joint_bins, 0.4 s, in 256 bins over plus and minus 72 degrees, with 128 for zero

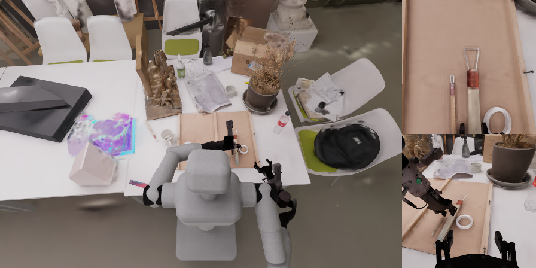R joints -66 9 34 -126 29 -6 33, 249 -336 162, 93 23 -29, 23 -97 -3, 71. L joints -57 -9 89 -64 -129 7 62, 406 -204 41, 32 -28 -91, -2 -96 29, 31. Camera -181 23 1357, 47 0 -88, -1 -100 -1

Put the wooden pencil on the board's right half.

128 128 128 128 128 128 128 255 122 154 118 107 124 139 133 91
